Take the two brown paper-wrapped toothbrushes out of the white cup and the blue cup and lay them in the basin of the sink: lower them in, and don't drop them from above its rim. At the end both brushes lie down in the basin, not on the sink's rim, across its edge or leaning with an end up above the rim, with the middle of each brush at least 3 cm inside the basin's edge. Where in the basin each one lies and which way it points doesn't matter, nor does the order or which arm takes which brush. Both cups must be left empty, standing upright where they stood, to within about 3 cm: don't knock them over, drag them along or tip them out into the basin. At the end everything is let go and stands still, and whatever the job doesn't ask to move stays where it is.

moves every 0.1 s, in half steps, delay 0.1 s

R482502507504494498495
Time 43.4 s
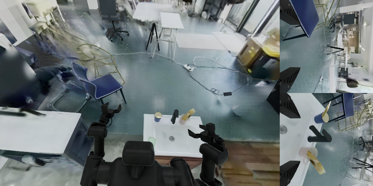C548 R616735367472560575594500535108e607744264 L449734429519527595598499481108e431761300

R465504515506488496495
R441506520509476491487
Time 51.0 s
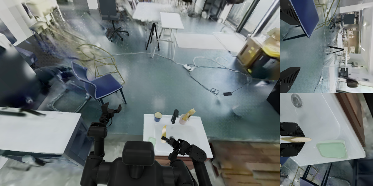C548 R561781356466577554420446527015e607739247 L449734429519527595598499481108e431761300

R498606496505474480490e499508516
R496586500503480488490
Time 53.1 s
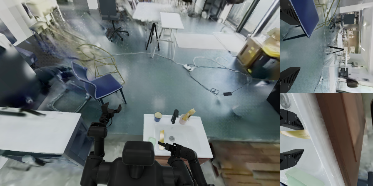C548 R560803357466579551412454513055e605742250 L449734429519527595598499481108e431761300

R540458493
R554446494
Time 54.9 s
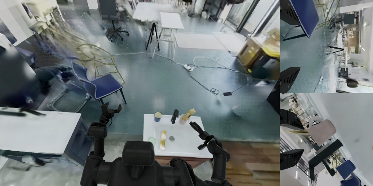C548 R636759395461510592423441474055e620731268 L449734429519527595598499481108e431761300

R542478551516500505500e509488576
R531482538510500503500
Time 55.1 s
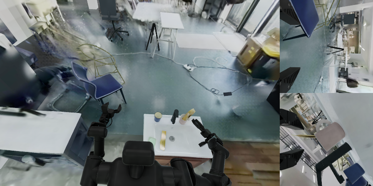C548 R641756400461503592425441470055e620731276 L449734429519527595598499481108e431761300

R515492519
R507496510
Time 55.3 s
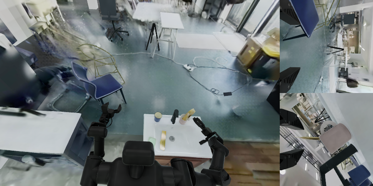C548 R642756402460501592425441469055e621730280 L449734429519527595598499481108e431761300

R502496502
hold
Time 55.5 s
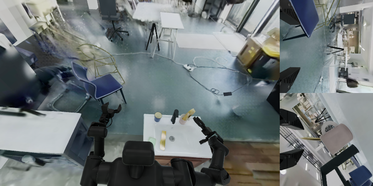C548 R642756403460501592425441469055e621730281 L449734429519527595598499481108e431761300

hold
R499502514
R494504527502498498500
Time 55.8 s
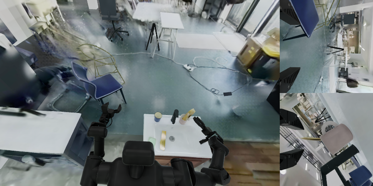C548 R643756403460502592425442469055e621729282 L449734429519527595598499481108e431761300

R485500541
R480500550502496500500
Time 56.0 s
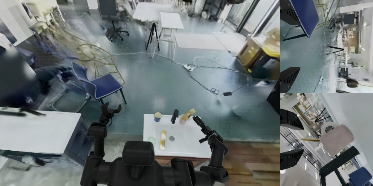C548 R642756407460501591425442468055e620729286 L449734429519527595598499481108e431761300

R476500552
R476496552
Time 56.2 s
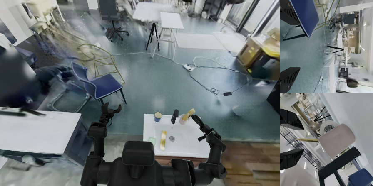C548 R639756412458501591425443466055e619729290 L449734429519527595598499481108e431761300

R479498542
R484498533
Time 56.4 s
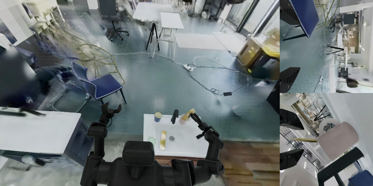C548 R637756416458501591425443466055e618729294 L449734429519527595598499481108e431761300

R492500523500500500486
R493498517500500500486
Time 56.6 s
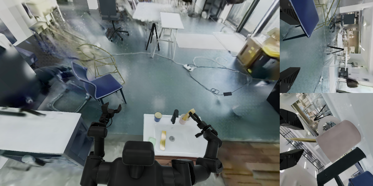C548 R636756419458501591425443466053e617729296 L449734429519527595598499481108e431761300

R497500508500500500460
R496502502500500500460
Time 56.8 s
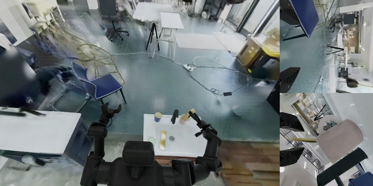C548 R636756420458501591425443466036e617729297 L449734429519527595598499481108e431761300

R498502500500500500464
R498502500500500500482
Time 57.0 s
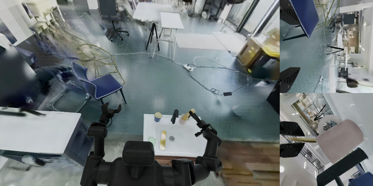C548 R636756420458501591425443466012e617729297 L449734429519527595598499481108e431761300

R500504500498500500488
R500504500498500500488
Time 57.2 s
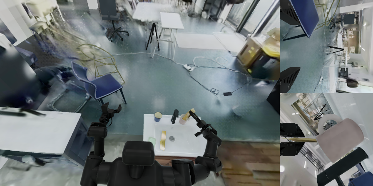C548 R636755420458501591426443466012e617729297 L449734429519527595598499481108e431761300

R500504500498500500489
R500504500
R500504500
R500504500
R500504498
R500504498
R500504498
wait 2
R502490500
R506474502
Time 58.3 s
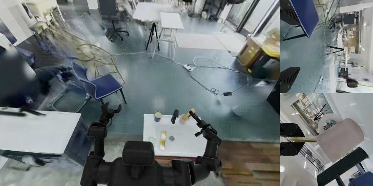C548 R636755420458502591425442467012e617728297 L449734429519527595598499481108e431761300

R510444503
R516418505
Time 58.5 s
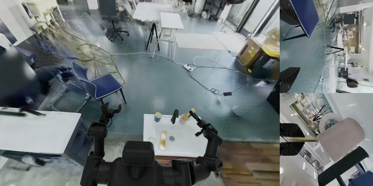C548 R637753420458504591425442468011e619727296 L449734429519527595598499481108e431761300

R519396507506500500490
R519390509
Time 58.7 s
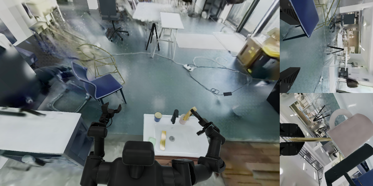C548 R638745420458504591425442468011e621724296 L449734429519527595598499481108e431761300

R515398509506500500490
R513410507506500500490
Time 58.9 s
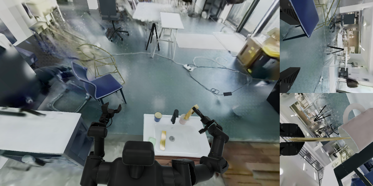C548 R640736421459504591425442468011e622721295 L449734429519527595598499481108e431761300

R506444504
R502466502
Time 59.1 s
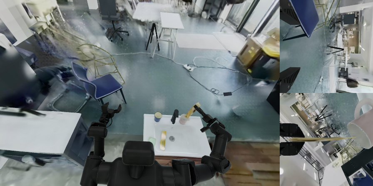C548 R641731421459503591425443468011e623719296 L449734429519527595598499481108e431761300

R498482502
R498482502
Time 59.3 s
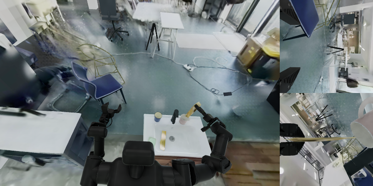C548 R641731421459503591425443468011e624719296 L449734429519527595598499481108e431761300

R498482500
R498486500
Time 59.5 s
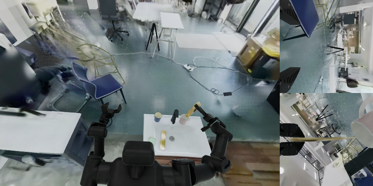C548 R641731421459503591425443468011e624719296 L449734429519527595598499481108e431761300

R498488500
R498492500
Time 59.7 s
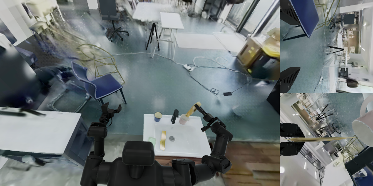C548 R641730421459502591425443467011e624719296 L449734429519527595598499481108e431761300

R500494500
hold
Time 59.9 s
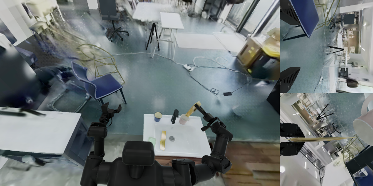C548 R641729421458502591425443467011e624719296 L449734429519527595598499481108e431761300

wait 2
R492498478494502500490
R483498457490504503490
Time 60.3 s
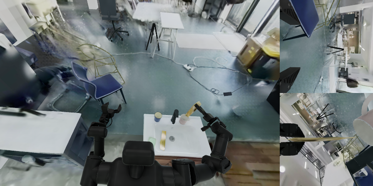C548 R640729420459502591425442468011e624720293 L449734429519527595598499481108e431761300

R473516426480506501490
R465538408470510504490
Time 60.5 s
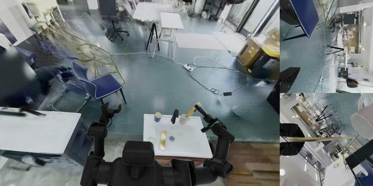C548 R638729414462508592425439474011e625722285 L449734429519527595598499481108e431761300

R465562398462512505490
R467580398458514505490e484528411
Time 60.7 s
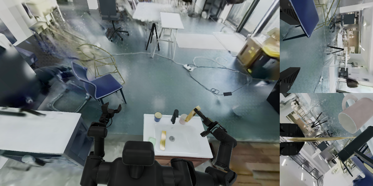C548 R634735405466519592425435486011e624725275 L449734429519527595598499481108e431761300

R471590410456516507490e483524431
R474598420454516507490
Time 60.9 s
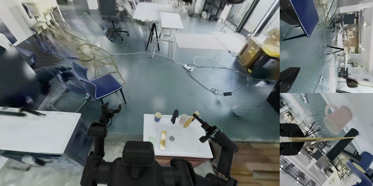C548 R632743395471533590427432501011e622727268 L449734429519527595598499481108e431761300

R477602431454516507490
R480600441455516509490
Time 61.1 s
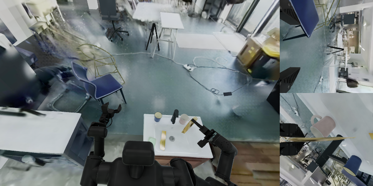C548 R630754388475548584429432518011e621729265 L449734429519527595598499481108e431761300

R480606447455514509490
R478618451453514509490e505490486
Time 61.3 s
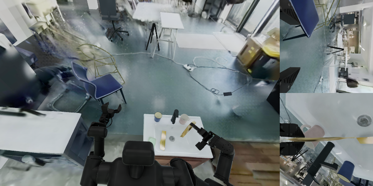C548 R628764383478560577432434533011e620730263 L449734429519527595598499481108e431761300

R481626457452514507490e510486493
R483632457452512507490
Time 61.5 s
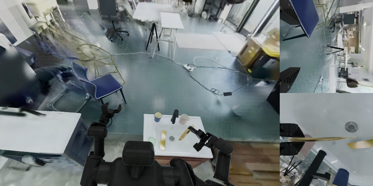C548 R626776379481571567437438547011e621729263 L449734429519527595598499481108e431761300

R484634467456512507490
R486632477460512505490
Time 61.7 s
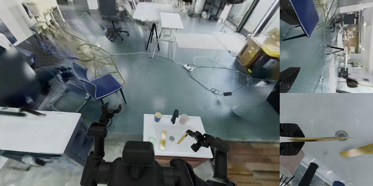C548 R625790375482581556441445559011e621728265 L449734429519527595598499481108e431761300

R487606487472508504490
R490584495482504503490
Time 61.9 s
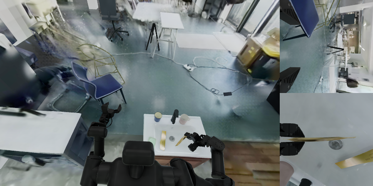C548 R624801373482586547444452567011e621729268 L449734429519527595598499481108e431761300

R494560500492502503490
R494544504
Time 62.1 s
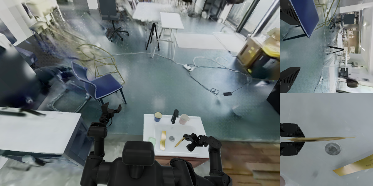C548 R624808373482588545445453569011e621730271 L449734429519527595598499481108e431761300

R494530502
R494522500
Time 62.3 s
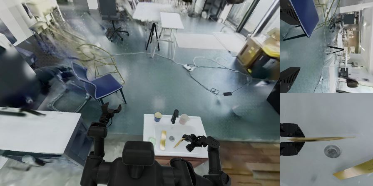C548 R623811374482588545445453569011e620731272 L449734429519527595598499481108e431761300

R496510502500500500540
R498504502498500500540
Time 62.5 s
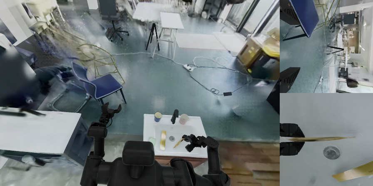C548 R623812374482588545445453569016e620731272 L449734429519527595598499481108e431761300

R498502500500500500539
R498502500500500500521
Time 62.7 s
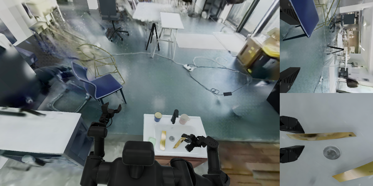C548 R623812374482588544445454569047e620731273 L449734429519527595598499481108e431761300

R498502498500500500508
hold
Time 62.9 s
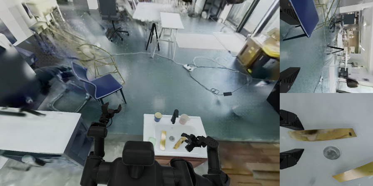C548 R623812374482588544445454569055e620731273 L449734429519527595598499481108e431761300

hold
hold
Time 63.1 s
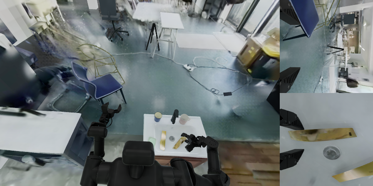C548 R623812374482588544445454569055e620732273 L449734429519527595598499481108e431761300

hold
hold
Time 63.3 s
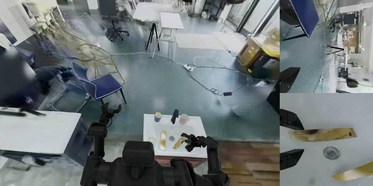C548 R623812374482588544445454569055e620732273 L449734429519527595598499481108e431761300

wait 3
R502486498
R502472494
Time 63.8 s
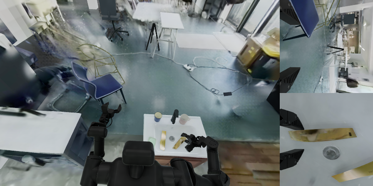C548 R623811373482588544445454569055e620731272 L449734429519527595598499481108e431761300

R503446486
R505428480
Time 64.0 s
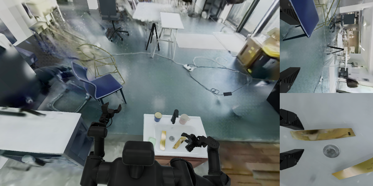C548 R623807372481588544445453570055e621730270 L449734429519527595598499481108e431761300

R503406480
R500392478
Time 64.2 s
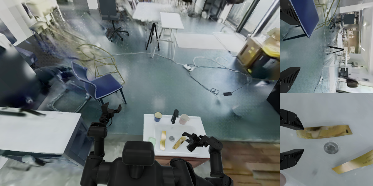C548 R623798370481588544445453570055e622728266 L449734429519527595598499481108e431761300

R499386480504498498524
R497386480506500498524
